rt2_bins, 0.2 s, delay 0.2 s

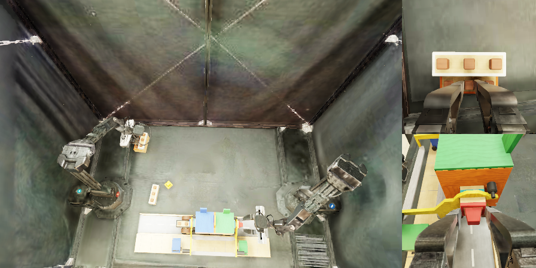R -122 -168 114, 1 87 -49, 100 -1 0, 31. L 304 373 44, -4 -38 -92, -100 9 1, 13. Camera -224 7 1240, 44 1 -90, 3 -100 0

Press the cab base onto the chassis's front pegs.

0 128 128 128 128 128 128 255 113 120 139 127 128 128 255
